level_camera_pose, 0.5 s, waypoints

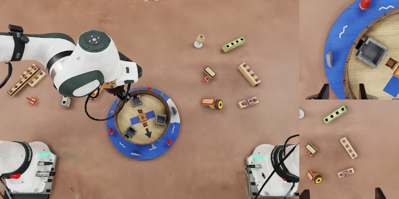R 534 355 489, -4 99 -15, 100 3 -5, 88. L -126 680 246, 1 100 -3, 78 -3 -63, 44. Camera 849, 0 95 32, 100 0 0
R633589372496599485600503495088 L468670311501600497578497437044

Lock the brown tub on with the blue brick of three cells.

L462668314501600496578497437046
